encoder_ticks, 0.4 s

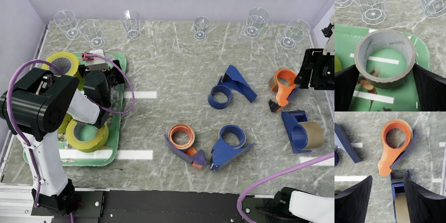R joints -16 80 66 -36 -11 -12, 349 -375 184, 66 2 -75, 2 -100 0, 50. L joints -15 122 39 73 -24 -5, 469 262 37, 97 18 -18, 19 -98 0, 84. Camera -1 2 731, 40 3 -92, 3 -100 -2
1868,2955,2802,1634,1923,1911,50,1883,3439,2487,2875,1777,1989,84

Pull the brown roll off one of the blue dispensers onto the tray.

1868,2955,2802,1631,1923,1911,50,1883,3439,2488,2874,1776,1987,86
